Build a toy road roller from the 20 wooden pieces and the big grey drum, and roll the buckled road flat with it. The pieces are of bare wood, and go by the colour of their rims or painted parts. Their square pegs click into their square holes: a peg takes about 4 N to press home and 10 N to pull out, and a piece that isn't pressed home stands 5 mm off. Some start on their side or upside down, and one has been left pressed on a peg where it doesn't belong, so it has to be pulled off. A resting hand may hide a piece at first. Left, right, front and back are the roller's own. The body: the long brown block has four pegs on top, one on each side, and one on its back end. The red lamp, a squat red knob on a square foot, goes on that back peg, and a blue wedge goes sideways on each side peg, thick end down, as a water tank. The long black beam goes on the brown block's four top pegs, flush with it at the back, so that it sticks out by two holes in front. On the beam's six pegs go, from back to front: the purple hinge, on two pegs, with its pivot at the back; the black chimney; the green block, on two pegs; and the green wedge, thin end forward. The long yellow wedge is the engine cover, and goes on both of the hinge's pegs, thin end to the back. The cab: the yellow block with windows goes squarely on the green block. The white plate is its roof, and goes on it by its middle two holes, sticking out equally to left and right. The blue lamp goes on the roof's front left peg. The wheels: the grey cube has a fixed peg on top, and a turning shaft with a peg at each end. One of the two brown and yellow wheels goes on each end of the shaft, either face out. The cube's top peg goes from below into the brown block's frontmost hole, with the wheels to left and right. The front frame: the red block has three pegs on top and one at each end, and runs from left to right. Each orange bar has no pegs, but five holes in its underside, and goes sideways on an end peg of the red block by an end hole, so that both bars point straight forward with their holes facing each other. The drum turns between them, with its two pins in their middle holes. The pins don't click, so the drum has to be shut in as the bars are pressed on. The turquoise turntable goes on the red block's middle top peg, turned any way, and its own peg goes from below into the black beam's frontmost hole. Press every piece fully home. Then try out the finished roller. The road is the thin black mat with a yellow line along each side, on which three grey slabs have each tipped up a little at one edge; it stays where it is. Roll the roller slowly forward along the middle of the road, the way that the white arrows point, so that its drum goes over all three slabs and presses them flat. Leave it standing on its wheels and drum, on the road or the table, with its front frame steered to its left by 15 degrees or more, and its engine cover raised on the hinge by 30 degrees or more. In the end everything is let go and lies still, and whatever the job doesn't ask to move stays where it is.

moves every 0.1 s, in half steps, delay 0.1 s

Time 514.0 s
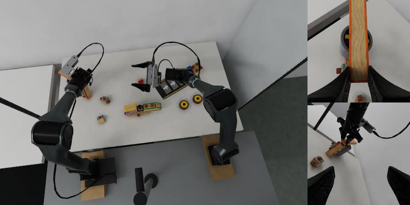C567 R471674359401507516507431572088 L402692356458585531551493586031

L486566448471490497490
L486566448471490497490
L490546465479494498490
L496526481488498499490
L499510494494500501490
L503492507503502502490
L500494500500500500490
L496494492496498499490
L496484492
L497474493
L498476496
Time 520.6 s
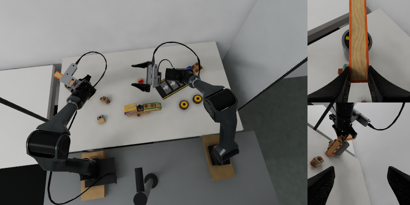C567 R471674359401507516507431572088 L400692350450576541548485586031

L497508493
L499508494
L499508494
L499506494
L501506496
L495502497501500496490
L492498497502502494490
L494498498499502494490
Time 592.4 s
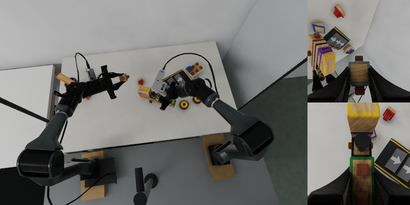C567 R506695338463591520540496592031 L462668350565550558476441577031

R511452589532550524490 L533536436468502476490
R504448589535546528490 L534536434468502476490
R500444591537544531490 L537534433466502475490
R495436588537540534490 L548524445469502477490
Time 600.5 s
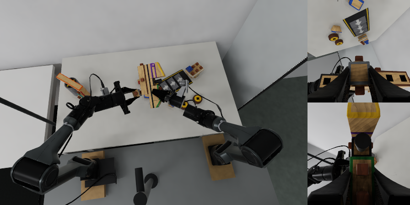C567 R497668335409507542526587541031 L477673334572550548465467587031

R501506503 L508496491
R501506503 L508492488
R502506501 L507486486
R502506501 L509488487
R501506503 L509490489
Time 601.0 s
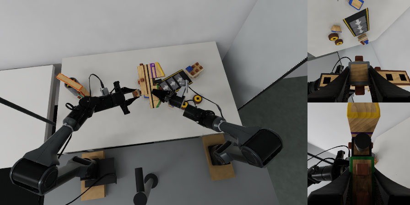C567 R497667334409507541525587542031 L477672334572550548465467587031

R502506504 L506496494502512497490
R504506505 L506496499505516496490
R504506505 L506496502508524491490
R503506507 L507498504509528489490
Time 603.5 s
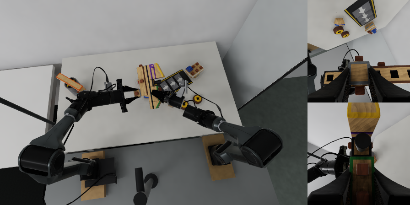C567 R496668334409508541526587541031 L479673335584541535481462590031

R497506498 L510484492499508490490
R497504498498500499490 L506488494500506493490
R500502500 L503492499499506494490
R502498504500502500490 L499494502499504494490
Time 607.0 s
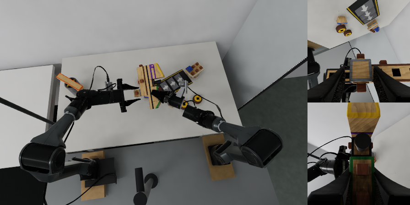C567 R496668333409508541526587541031 L477672334586541531484463592048

L426464470
R510476518504506505490 L452474475
R518450534509512508490 L477488485
R523436541512514510490 L493498493
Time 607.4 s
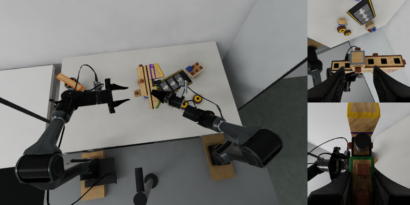C567 R497668335409507542526587541031 L468667331586541532484462591048

R527422542517514511490 L502512497500506507500
R532420543518516512490 L508524496502512516500
R531426540517516511490 L511530495502516518500
R533424536515516510490 L510538499503518521500
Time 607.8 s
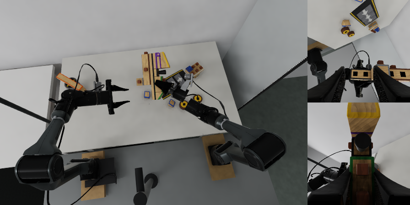C567 R501656341412497548523585547031 L469669329585545528491460591048

R537420534518516509490 L507542504502518523500
R538422533516516508490 L506540506505516522500
R540424531516516508490 L504540508506516523500
R541424529516516508490 L503542509508518524500
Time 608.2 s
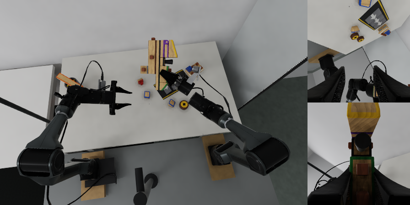C567 R507643347417486554521581554031 L471674328581555517508459591048

R540430526514516507490 L502540511508518524500
R544428524514516507490 L501540510508518524500
R546426521514518507490 L499540512511518524500
R544430520513518506490 L499538512511516524500
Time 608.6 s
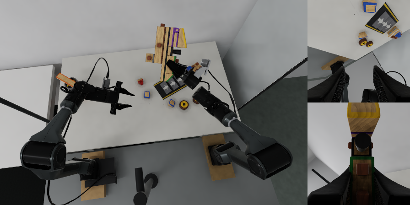C567 R512632350421477557521577560031 L472679328577564510523459588048

R531454515507512504490 L499542516514520526500
R519480515502510501490 L498546518516524530500
R512498515496506499490 L497548522518528534500
R506502513496506499490 L496548524520528535500
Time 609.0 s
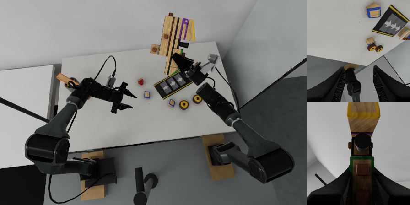C567 R516625350424471559522573564031 L473685328568573503540459582048

R506502513496506499490 L497546527521528533500
R506502513496506499490 L496544528522530532500
R505502511496504499490 L495542533524530533500
R504500508 L496540536527530532500
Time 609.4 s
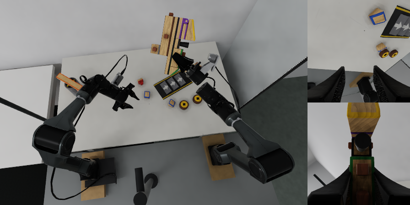C567 R516625351425472560523574564031 L474692330555583497561463570048

R504498505 L496538538528530533500
R503496502 L499536542530532531500
R502498501 L499532545531532530500
L500528548533534529500
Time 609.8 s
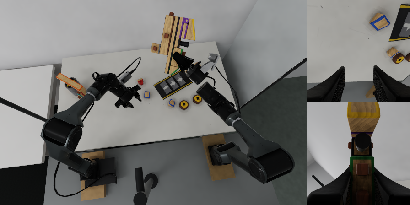C567 R516625352425473561524574563031 L475698333541591495578469555048

L502524552533534529500
L504520555536534529500
L506516557537536527500
L508512560537536527500
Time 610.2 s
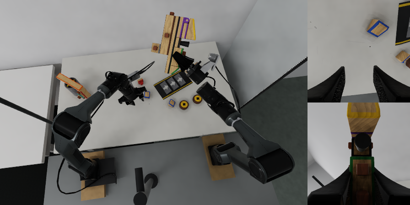C567 R517625352425473561523575562031 L477704337525597498591477534048

L511508563540538526500
L515504565540538526500
L519498563539536524500
L518494560537532520500
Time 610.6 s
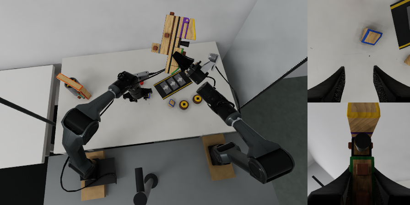C567 R517625352425473561523575562031 L480708342513599504598486515048

L515488558536528514500
L512484554533526512500
L509480552532522509500
L511478548531522508500
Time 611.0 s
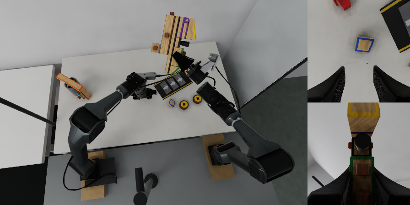C567 R517625352425473561523575562031 L483710345507599510600493502048

L511476548531520508500
L511474548531520508500
L510474547530520505500
L506472545527516503500
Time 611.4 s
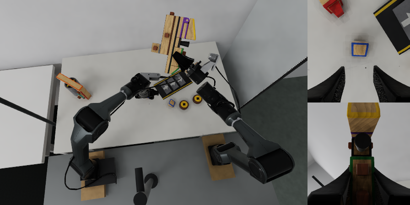C567 R517625352425473561523575562031 L485711346503599515600498495048

L503470543525512502500
L501470539523510501500
L500470536522510500500
L498470535522508500500
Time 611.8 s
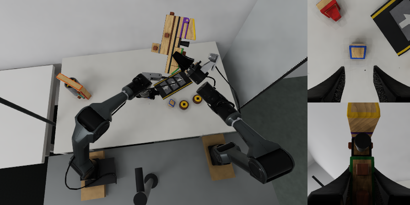C567 R517625352425473561523575562031 L486712347502599516600499493048

L497470537522508500500
L498472532520508499500
L500476522516506498500
L499482512508502498500
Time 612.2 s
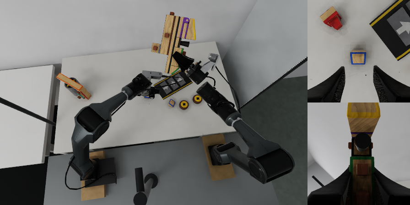C567 R517625352425473561523575562031 L486710351503597523599500490048

L497492505
L497500501
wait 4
L497522505
L493538510
L494546513
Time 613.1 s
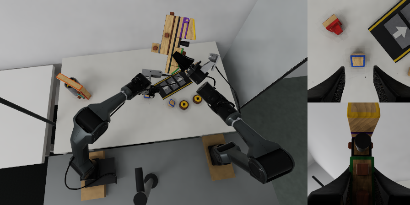C567 R517625352425473561523575562031 L486709352504597526599499488048

L497550512
L498546511
L500540507
L500534507
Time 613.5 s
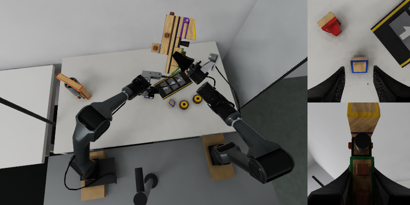C567 R517625352425473561523575562031 L485715354504597525599499488048

L499528504
L499526504
L499526504
L499528504
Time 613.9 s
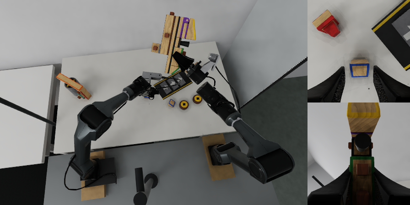C567 R517625352425473561523575562031 L486718354504597526599499488048

L498524503
L499520502
L499516502
L499514502
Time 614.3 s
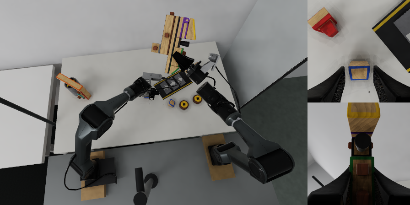C567 R517625352425473561523575562031 L486720354504597526599499488048

L499514502
L499512502
L497512501
L497508501500496500460
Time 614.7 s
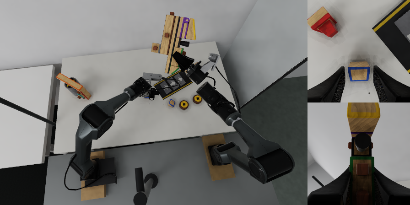C567 R517625352425473561523575562031 L486721354504597525599499488048

L500506500500498500460
L500502500500498500467
L500502500500500500471
L500502500500500500471
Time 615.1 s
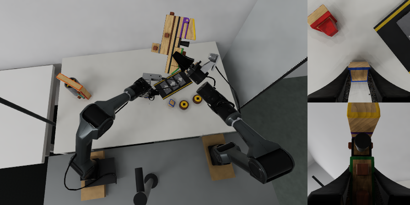C567 R517625352425473561523575562031 L486721354503597525599499489030

L500502500500500500471
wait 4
L498472496497498498490
L496444492495494497490
L491448477486484488490
L489452466481476482490
L490468460475472476490
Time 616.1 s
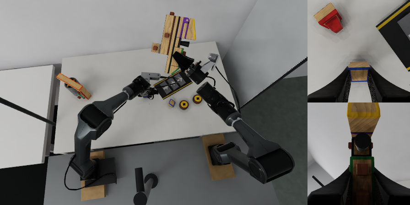C567 R517625352425473561523575562031 L484717353505598521600495496030

L490482453472470474490
L494488451470468476490
L499486451472468474490
L502484453472468474490
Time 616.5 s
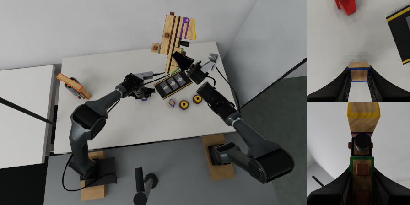C567 R517625352425473561523575562031 L482716348513599511598485513030

L504484454470468473490
L508482455470466473490
L510480456471466471490
L511478457471466471490
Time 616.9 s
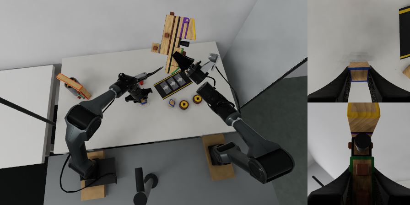C567 R517625352425473561523575562031 L481716342524597501592477532030

L513476458471466471490
R502518516497512491490 L515474462469466470490
R502536533493524481490 L517472463469466470490
R503560543487530472490 L520470466470464469490
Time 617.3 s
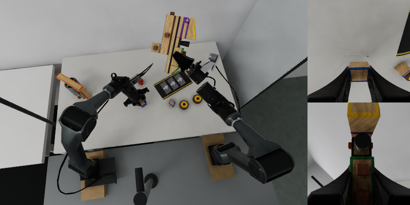C567 R517626353427475564528574561031 L481714338538592496579470554030

R502574547483532467490 L522466467470464469490
R501584539481528463490 L522464471470464466490
R496590531479524462490 L524462475470464466490
R492596519479518460490 L523460479470464466490
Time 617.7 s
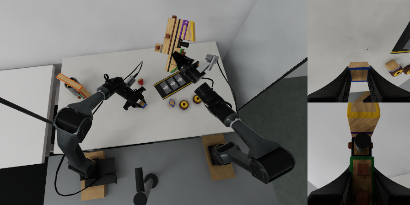C567 R518636360436491576548572549031 L481711336549587494564468570030

R489600509477512459490 L524458482470464466490
R484602499475506457490 L524456482471466464490
R481602490476502456490 L523454484472466462490
R483572489485498468490 L522460485478476471490
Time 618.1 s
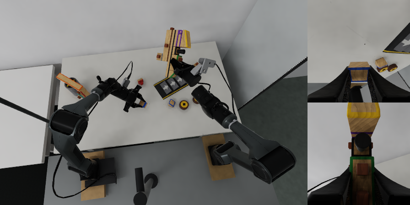C567 R518651362443515581566567534031 L482708335560580497545469584030

R482568481487494470490 L524460489478476471490
R479572477485492468490 L522456493478474468490
R481558478489490473490 L523460491479478470490
R479566470485488471490 L520458494479476467490
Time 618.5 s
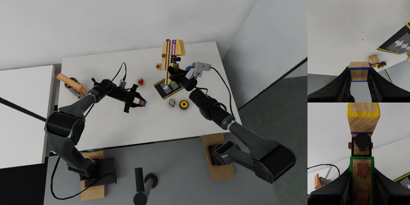C567 R516663359445532577575559528031 L482705336567574501530472591030

R478572464485486468490 L519454496477472466490
R479560467487486472490 L519458496480478468490
R479564460485484471490 L519454500480476468490
R479570455483480472490 L518452502480474465490
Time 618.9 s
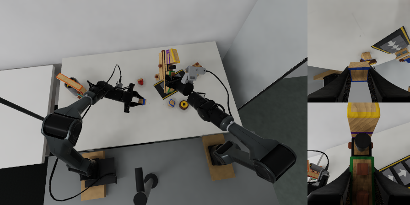C567 R514672354446547570581552527031 L481702337573568506515475596030

R482560459488482475490 L518454502482478466490
R481562452485480476490 L517452504483476465490
R481568445484476473490 L513450506481474463490
R484560451485478476490 L514452504483478465490
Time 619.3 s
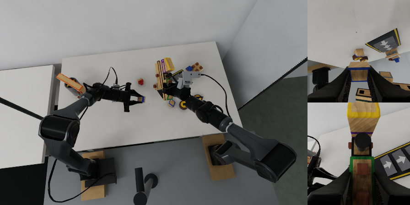C567 R512680348447558561584546529031 L480699338577562513500480598030

R485558447484476477490 L512452508484478466490
R488554446484476480490 L512452508484478466490
R486550448486478481490 L513452506486480467490
R490546453487482484490 L516454505488484468490
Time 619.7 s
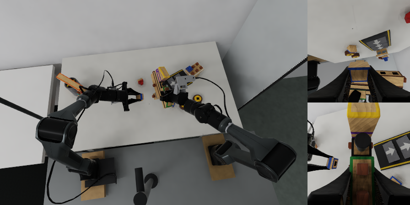C567 R509687340446568550584541536031 L478696340580557522484486598030

R496536466490486486490 L527462506491492470490
R499530476493490488490 L537468505493496474490
R501524484497494491490 L541474503494500477490
R502522487496496492490 L544478503493502478490
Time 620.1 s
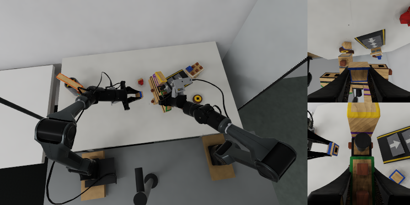C567 R508689337445570546583540538031 L478695342580554526477488597030

R503522488496496492490 L547478502493502478490
R503522488497494491490 L546476504495502478490
R502520489498496492490 L546476504495502478490
R503516492497496493490 L542474501495504478490
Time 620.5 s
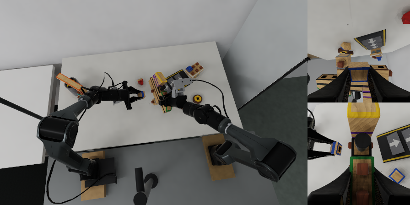C567 R508690336446571545584539538031 L480697343580554525477488597030

R502510497 L539472499495504478490
L533470498495504478490
L531470497495504478490
R501496503 L531470497497504479490
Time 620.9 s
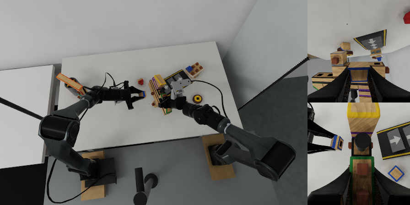C567 R508692335447573543584537540031 L481697344580554525477489597030

R501498503 L531468497497504479490
L528470494496504481490
L522476493495506485490
L513484492497504491490
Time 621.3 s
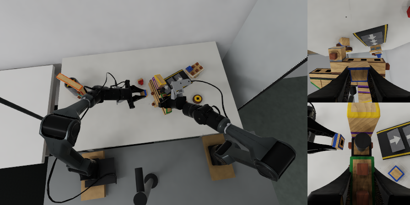C567 R508692335447573543584537540031 L484695344583550525476491597030

L507492493499502494490
L503496495
L502498497
L499502497
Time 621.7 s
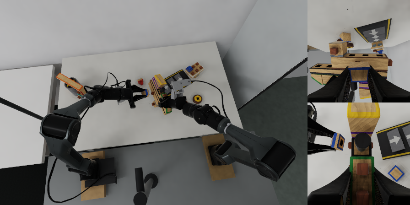C567 R508692335447573543584537540031 L485694344585547524477492597030

L499502497
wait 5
L504504501
L508508503501502498490
L511510505
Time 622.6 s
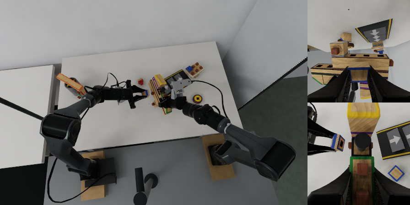C567 R508692335447573543584537539031 L486694343585547524477492597030

L514512507
L513508509
L512504510
L508502513
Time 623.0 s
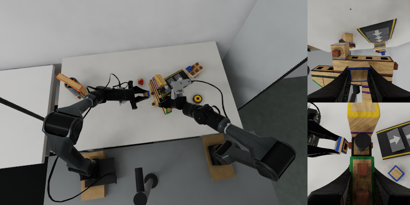C567 R508692335447573543584537539031 L488696343586546522479493597030

L506502513
L504504512
L504504512
L504502512
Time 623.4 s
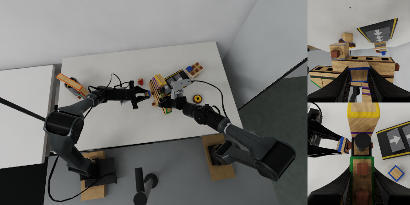C567 R508692335447573543584537539031 L489696344586546522479493597030

L506500513
L508498510
L508496506
L511494502
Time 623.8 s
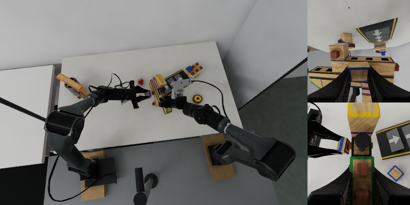C567 R508692335447573543584538539031 L489696344586546522479493597030

L513492499
L514492497
R498496499 L515488495
R497496498 L512488496
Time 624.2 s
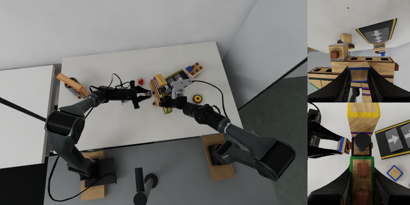C567 R509692335448574543585538538031 L490697344585547523478492597030

R497496498 L512488496
R497496498 L511488495
R497496498 L511488495
R497496498 L511488495
R497496498 L511488495
R497498498 L511490495
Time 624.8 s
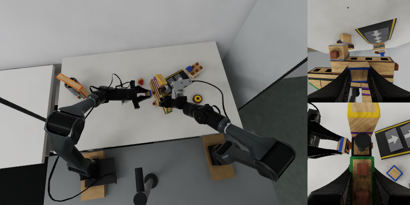C567 R509692335448574543585538538031 L490696344585548524477492597030

R497498498 L511492495
R499496502 L507496497
R501498503 L507494497
R502498504 L507494497
R501498503 L507494497499498502490
L509494497498492506490
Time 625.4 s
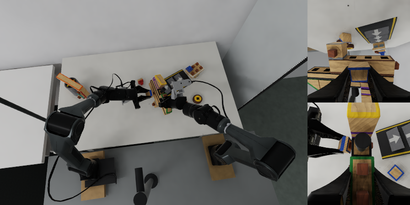C567 R508692335448574543584537539031 L490696344584548524477492597030

L509494497499486512490
L508494496499482516490
L505496496501482517490
L505496496501482517490
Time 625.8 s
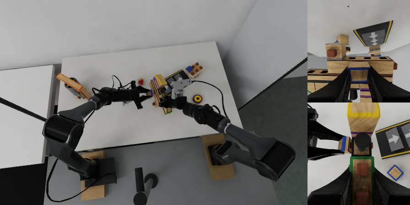C567 R508692335448574543584538538031 L491696344578554531469490594030

L502498497501488513490
L501498498501492510490
R491486496506496502490 L508500496
R483474493509492504490 L513502494501502503490
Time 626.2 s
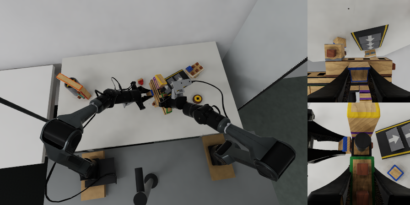C567 R508692335448574543584538538031 L492696344572559537462489592030

R475464491511490505490 L517504492502506501490
R466456490514488507490 L521506490500508500490
R468458491513488509490 L520506492506506499490
R471460493512490508490 L520504492509502497490
